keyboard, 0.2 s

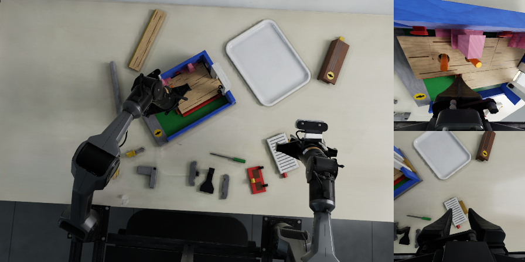R 301 1158 133, 3 92 40, 100 1 -9, 37. L -71 1275 266, 27 96 -2, 84 -23 50, 0. Camera 1315, 0 99 14, 100 0 0

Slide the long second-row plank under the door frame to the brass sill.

L> d2 f1 w1
